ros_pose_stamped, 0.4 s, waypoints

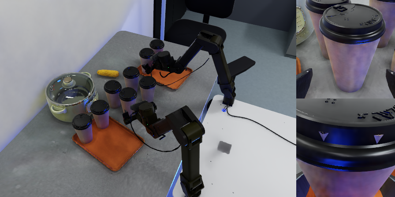R 518 -344 66, 90 -26 -35, -28 -96 0, 72. L 400 49 108, 76 -55 -35, -59 -81 1, 88. Camera -51 839 1111, 30 -63 -72, -90 -43 0
right_pose: {position: {x: 0.5182, y: -0.3441, z: 0.0660}, orientation: {x: 0.813, y: -0.115, z: 0.565, w: 0.082}}
right_gripper: {position: 0.0720}
left_pose: {position: {x: 0.4001, y: 0.0494, z: 0.1075}, orientation: {x: 0.782, y: -0.250, z: 0.542, w: 0.179}}
left_gripper: {position: 0.0880}

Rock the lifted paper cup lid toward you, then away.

right_pose: {position: {x: 0.5067, y: -0.3411, z: 0.0695}, orientation: {x: 0.815, y: -0.116, z: 0.562, w: 0.080}}
right_gripper: {position: 0.0882}
left_pose: {position: {x: 0.4308, y: 0.0233, z: 0.0750}, orientation: {x: 0.783, y: -0.252, z: 0.539, w: 0.180}}
left_gripper: {position: 0.0882}
